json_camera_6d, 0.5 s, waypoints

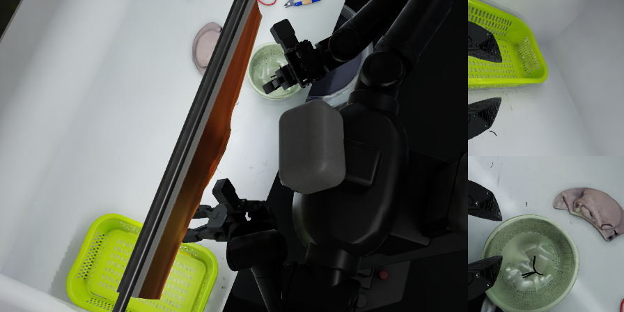R 120 -201 1642, -25 9 96, 84 -46 27, 51. L -146 176 1516, -86 8 50, 32 -67 67, 51. Camera 1669, 0 -23 -97
{"right": {"position": [0.120, -0.201, 1.642], "rotation": [-0.472, -0.881, -0.041, 0.844, -0.464, 0.267], "gripper": 0.051}, "left": {"position": [-0.146, 0.176, 1.516], "rotation": [-0.383, -0.743, -0.549, 0.325, -0.665, 0.672], "gripper": 0.051}}

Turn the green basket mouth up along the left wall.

{"done": true}
